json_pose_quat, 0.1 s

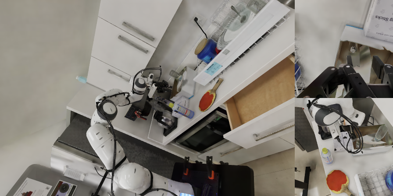R 715 181 209, 23 -6 -97, -26 96 -12, 39. Camera 0 -766 542, 49 86 -16, 30 -34 -89
{"arm": {"position": [0.715, 0.181, 0.209], "rotation": [0.110, -0.135, 0.984, -0.045], "gripper": 0.039}}

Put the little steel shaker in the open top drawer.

{"arm": {"position": [0.754, 0.189, 0.186], "rotation": [0.115, -0.155, 0.979, -0.060], "gripper": 0.040}}
